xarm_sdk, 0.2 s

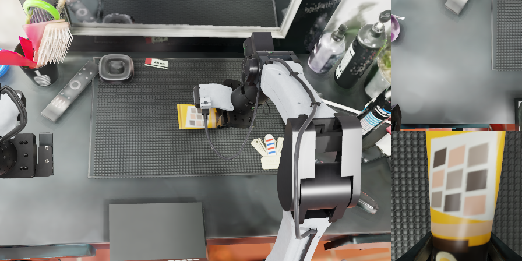R 384 -156 43, 3 37 -93, 100 2 5, 40. L 244 224 209, 37 2 -93, 1 -100 -2, 98. Camera 9 -16 864, 38 -9 -92, -5 -100 8
right.set_servo_cartesian([384.0, -155.6, 43.3, 177.1, -21.9, 92.4])
right.set_gripper_position(350)
left.set_servo_cartesian([244.1, 223.8, 208.6, -178.9, -21.7, 0.3])
left.set_gripper_position(849)

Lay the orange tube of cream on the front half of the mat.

right.set_servo_cartesian([354.8, -157.1, 61.5, 174.7, -21.0, 89.8])
right.set_gripper_position(257)
left.set_servo_cartesian([244.1, 223.7, 208.5, -178.9, -21.7, 0.3])
left.set_gripper_position(850)
